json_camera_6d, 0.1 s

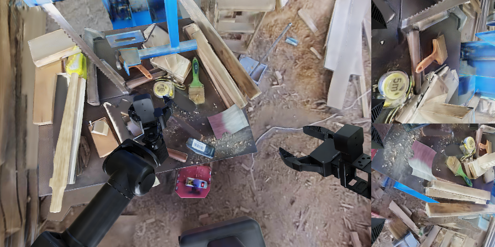R 306 43 612, -43 -35 83, 79 -59 16, 94. L -128 -86 731, -19 -65 74, 97 -23 5, 94. Camera 755, 0 -26 -96
{"right": {"position": [0.306, 0.043, 0.612], "rotation": [-0.432, -0.727, -0.533, 0.791, -0.590, 0.163], "gripper": 0.094}, "left": {"position": [-0.128, -0.086, 0.731], "rotation": [-0.140, -0.726, -0.673, 0.971, -0.233, 0.049], "gripper": 0.094}}

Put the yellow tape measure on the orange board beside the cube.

{"right": {"position": [0.306, 0.043, 0.612], "rotation": [-0.433, -0.727, -0.533, 0.791, -0.590, 0.163], "gripper": 0.094}, "left": {"position": [-0.097, -0.100, 0.742], "rotation": [-0.017, -0.721, -0.693, 1.000, -0.027, 0.004], "gripper": 0.094}}
